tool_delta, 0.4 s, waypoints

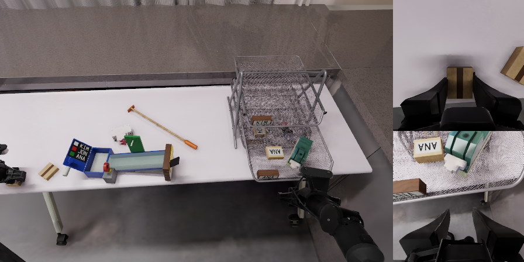R 318 674 252, 5 80 60, 100 0 -9, 40. L -624 759 328, 0 97 24, 100 0 0, 42. Camera 773, 1 82 58, 100 -1 0

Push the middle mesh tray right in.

R527497512500503499501 L500500500500500500494
